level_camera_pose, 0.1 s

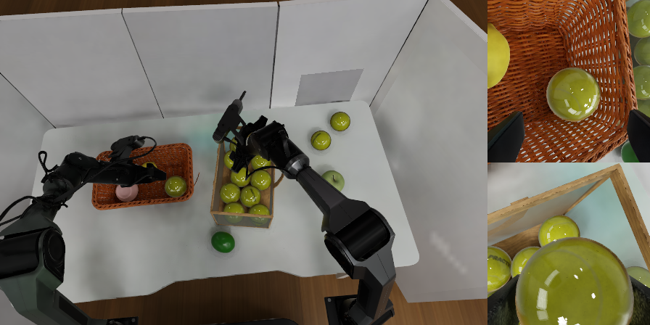R -13 765 414, -25 90 35, 48 -20 85, 63. L -275 828 350, 55 81 21, 84 -54 -10, 80. Camera 956, -1 90 43, 100 1 0
R497691354475590535548480585063 L431707338555581521584446490080

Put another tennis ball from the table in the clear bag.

R497693352475589538547477585050 L431711336558580517581442492081
